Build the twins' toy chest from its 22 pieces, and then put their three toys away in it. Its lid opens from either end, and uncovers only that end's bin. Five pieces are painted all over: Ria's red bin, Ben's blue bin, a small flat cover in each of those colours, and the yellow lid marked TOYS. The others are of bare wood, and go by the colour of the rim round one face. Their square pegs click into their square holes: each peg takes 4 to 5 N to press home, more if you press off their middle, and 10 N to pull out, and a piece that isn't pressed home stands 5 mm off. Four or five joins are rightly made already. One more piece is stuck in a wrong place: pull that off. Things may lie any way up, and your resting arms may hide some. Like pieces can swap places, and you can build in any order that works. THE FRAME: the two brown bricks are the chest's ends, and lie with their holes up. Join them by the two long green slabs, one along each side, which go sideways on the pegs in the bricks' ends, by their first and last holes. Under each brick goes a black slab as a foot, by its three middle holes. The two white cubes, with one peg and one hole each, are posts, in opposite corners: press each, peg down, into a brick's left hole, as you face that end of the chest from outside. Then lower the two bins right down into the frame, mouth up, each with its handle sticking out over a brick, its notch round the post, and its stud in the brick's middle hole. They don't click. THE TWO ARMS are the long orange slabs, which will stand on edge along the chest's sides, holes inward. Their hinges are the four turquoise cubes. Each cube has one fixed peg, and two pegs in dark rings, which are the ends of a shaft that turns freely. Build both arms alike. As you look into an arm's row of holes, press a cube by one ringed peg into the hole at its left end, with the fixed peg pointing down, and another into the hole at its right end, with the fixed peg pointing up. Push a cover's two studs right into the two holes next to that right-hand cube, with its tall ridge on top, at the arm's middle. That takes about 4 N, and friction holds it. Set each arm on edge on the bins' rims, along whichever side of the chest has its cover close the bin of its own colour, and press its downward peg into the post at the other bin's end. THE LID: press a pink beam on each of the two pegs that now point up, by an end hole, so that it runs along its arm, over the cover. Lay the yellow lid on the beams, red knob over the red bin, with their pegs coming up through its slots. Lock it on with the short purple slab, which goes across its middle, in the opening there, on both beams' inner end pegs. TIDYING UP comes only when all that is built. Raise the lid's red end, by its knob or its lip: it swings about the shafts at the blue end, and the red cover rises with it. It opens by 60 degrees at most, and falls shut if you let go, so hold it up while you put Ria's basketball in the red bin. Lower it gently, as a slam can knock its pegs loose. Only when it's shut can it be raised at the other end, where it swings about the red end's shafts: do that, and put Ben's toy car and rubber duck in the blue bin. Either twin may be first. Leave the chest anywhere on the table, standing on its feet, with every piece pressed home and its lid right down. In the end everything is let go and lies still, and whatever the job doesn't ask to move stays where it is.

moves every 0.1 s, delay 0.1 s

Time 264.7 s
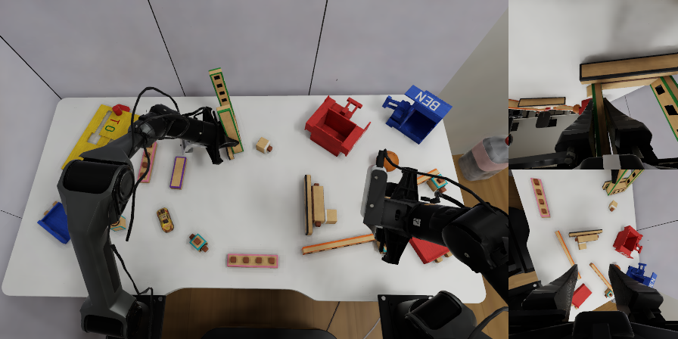C567 R553656297474588539522466591055 L480699358570570515479500598015

R501502499 L501498500
R502502499 L501498500
R502502500 L502498500
R502502500 L501498500
R501502500 L501498500
R501502499 L501498500
R501502499 L502498500
R502502500 L501500501500500501490
R502502500 L500502503500500504490
R501502500 L499504504499500506490
R501502499 L499507503499500507490
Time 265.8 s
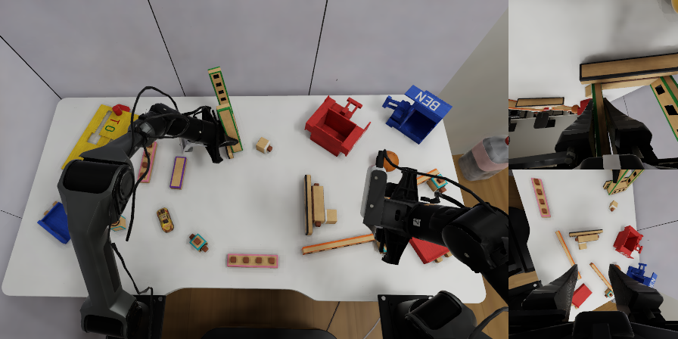C567 R553656297474588539522466592055 L479699360569571515478500597015

R501502500 L500506501499500505490
R502502500 L502505498500501503490
R502502500 L502504497
R501502500 L502504497
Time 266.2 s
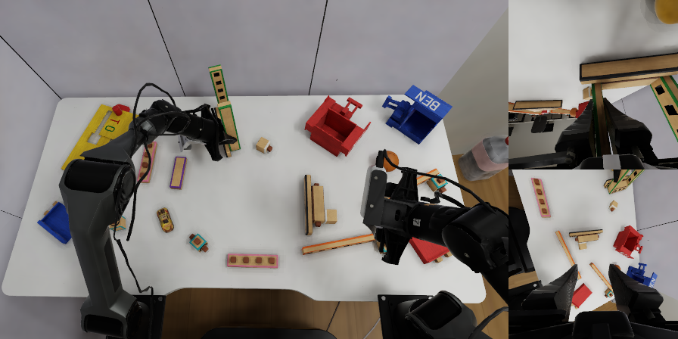C567 R553656297474588539522466592055 L478699361566574515477500597015

R501502499 L502504497
R501502499 L502504497
R502502500 L502504497
R502502500 L502504497
R501502500 L502504497
R501502499 L502504497
R501502499 L502504497
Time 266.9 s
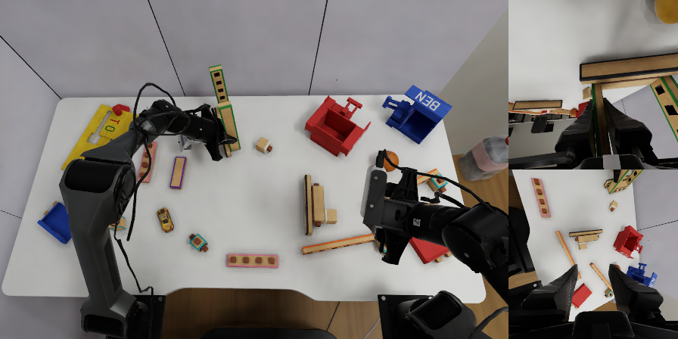C567 R553656297474588539522466592055 L478699361566574515477500597015

R502502500 L502504497
R502502500 L502503497
R501502500 L502503497
R501502499 L501503497
R501502499 L501503497
R502502500 L501503497
R502502500 L501503497
R501502500 L501503497
R501502499 L501503497
R501502500 L501503498
R502502500 L501503498
R502502500 L501503497
R501502500 L501503497
R501502499 L501503497
R494495502499501504500 L502488497500502500490
R487488505500503509500 L503473496501503500490
